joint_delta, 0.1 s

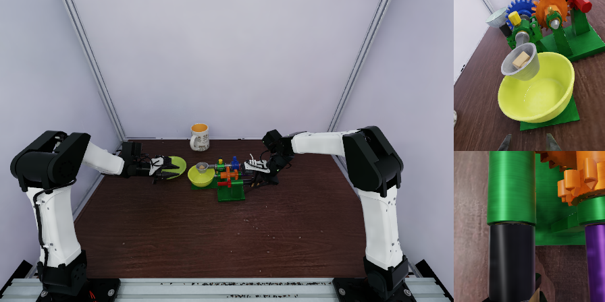R joints 30 120 88 -44 -29 -62, 355 -115 61, -5 52 -85, 100 8 -1, 13. L joints -7 115 56 17 62 66, 405 205 87, 25 -91 -33, -89 -9 -44, 26. Camera -171 6 665, 77 -1 -63, 0 -100 1

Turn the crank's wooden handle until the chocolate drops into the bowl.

R515469453520519509498 L500500500500500500499
